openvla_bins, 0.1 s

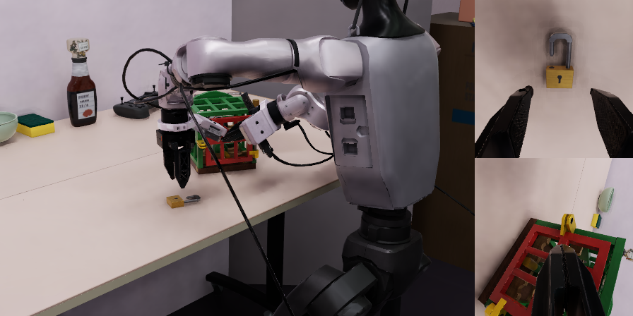R -21 -41 1286, -84 40 37, -49 -86 -16, 0. L -110 36 1169, 0 94 33, 41 30 -86, 50. Camera 466, 0 -95 -32

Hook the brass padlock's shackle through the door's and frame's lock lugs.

128 128 128 128 128 128 0 128 132 129 128 128 128 156
